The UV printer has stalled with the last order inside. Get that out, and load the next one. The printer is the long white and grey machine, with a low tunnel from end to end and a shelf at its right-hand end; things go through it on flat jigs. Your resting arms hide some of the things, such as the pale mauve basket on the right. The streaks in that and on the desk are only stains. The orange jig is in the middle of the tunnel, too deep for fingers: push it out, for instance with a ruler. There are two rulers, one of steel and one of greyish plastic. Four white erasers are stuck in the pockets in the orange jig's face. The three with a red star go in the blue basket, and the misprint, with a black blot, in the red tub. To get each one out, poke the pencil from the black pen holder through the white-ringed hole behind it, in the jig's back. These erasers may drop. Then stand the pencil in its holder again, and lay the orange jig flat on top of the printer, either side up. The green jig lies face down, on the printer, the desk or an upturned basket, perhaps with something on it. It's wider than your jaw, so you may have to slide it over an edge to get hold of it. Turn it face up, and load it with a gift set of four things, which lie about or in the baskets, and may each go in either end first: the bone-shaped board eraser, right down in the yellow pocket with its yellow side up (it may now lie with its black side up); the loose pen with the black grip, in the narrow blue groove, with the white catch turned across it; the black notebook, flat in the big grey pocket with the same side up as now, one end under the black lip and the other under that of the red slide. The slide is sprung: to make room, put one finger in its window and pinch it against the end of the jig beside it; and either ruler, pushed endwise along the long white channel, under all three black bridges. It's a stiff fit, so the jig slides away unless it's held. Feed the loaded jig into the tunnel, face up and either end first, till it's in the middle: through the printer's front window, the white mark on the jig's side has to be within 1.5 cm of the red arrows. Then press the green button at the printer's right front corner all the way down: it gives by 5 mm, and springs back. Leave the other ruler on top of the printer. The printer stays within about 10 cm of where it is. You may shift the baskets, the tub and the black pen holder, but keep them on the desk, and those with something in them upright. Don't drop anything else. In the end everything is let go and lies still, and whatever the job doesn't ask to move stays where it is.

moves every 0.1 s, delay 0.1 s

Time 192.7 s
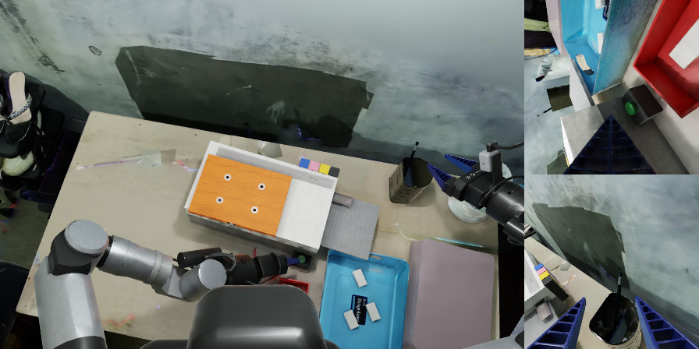C569 R608748359446539574584519551060e615690256 L528785304580556522447583484000e418709292

L503508504500498501500
L503507503
L504506502500499501500
L503506503
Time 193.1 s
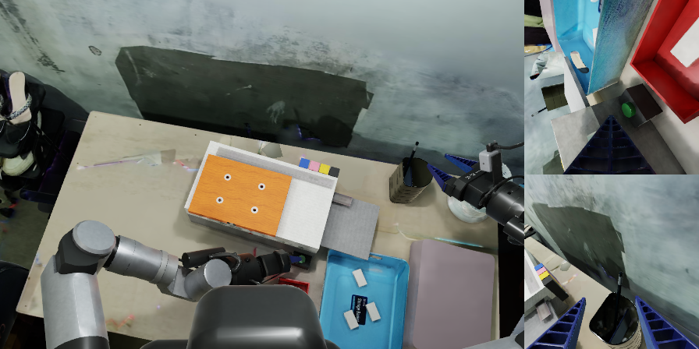C569 R608748359446539574584519551060e615690256 L530788306579557523446582483000e420710292

L503506503500499501500e503507498
L502505503
L502501501
hold
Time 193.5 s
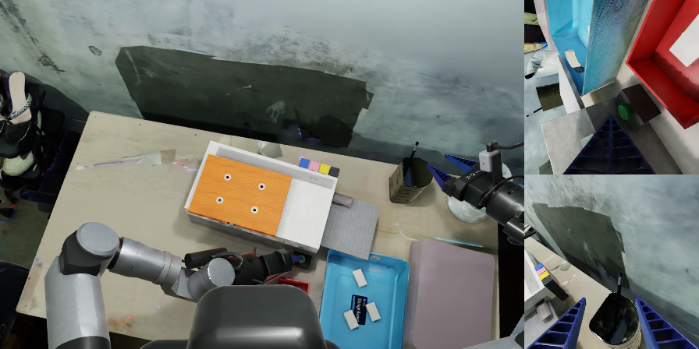C569 R608748359446539574584519551060e615690256 L530790307578558524445582483000e421712291

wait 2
L501502501
L502505500
L502507500
L502507500
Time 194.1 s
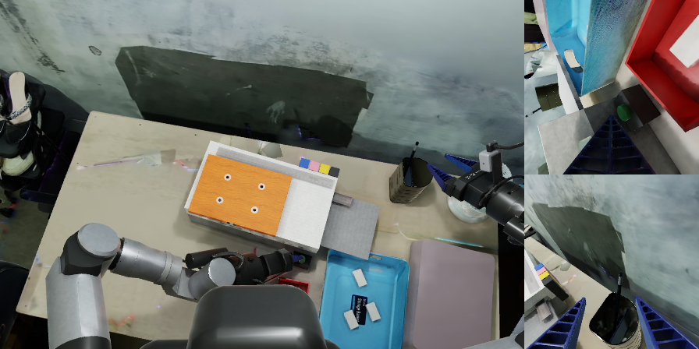C569 R608748359446539574584519551060e615690256 L531791307578558524445582483000e422713291

L501506501
L501506500
L500506500
L500506500
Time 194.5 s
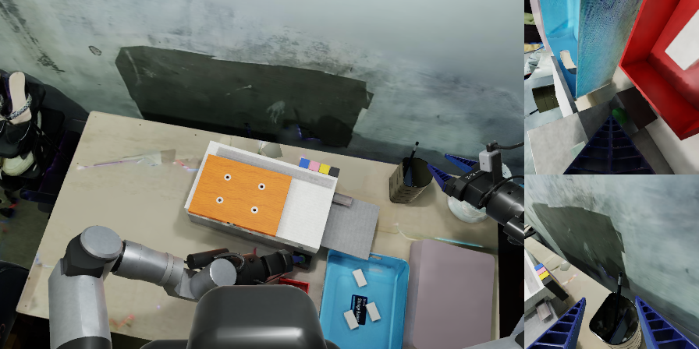C569 R608748359446539574584519551060e615690256 L531793307578558524445582483000e422715290

L500506500
L500507500
L500508500
L499508500
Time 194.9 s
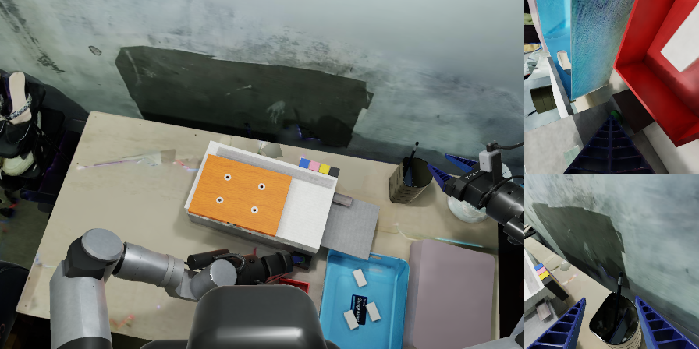C569 R608748359446539574584519551060e615690256 L532795307578557524445582483000e422717289

L500500500500500500500
L500500500
hold
L499502499
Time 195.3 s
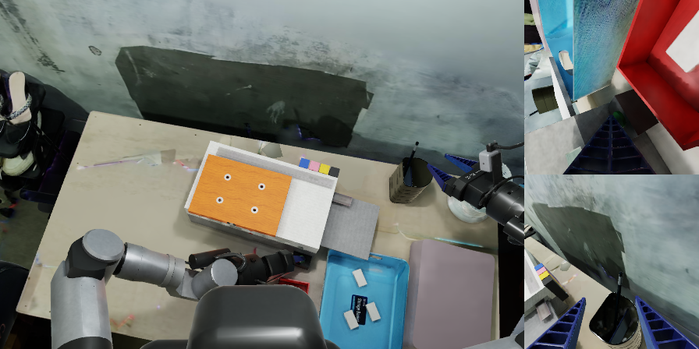C569 R608748359446539574584519551060e615690256 L532794308579557524446582484000e423716290

L499487499
L499472499
L489466496501501500530
L479468491501501500530
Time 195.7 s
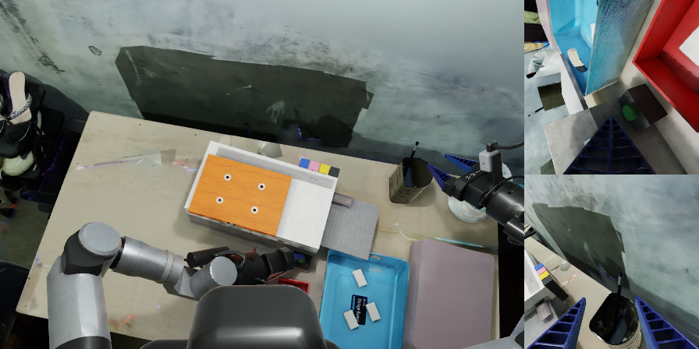C569 R608748359446539574584519551060e615690256 L531787308579557525446582483004e421711292

L472471490500500500540
L474469489500501499535
L485482493499500500523
L496494496499500500509
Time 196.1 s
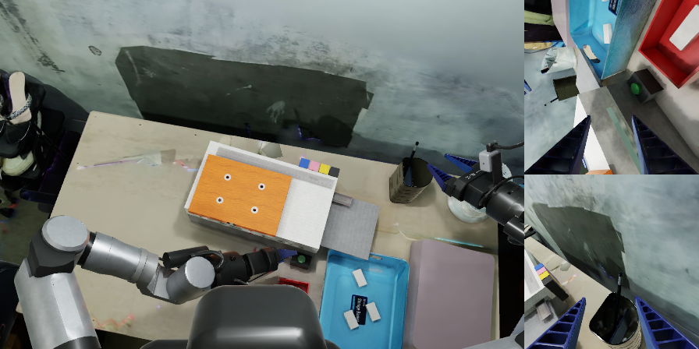C569 R608748359446539574584519551060e615690256 L521776305579556525446583484055e411701292

L501500498e498503498
hold
hold
hold
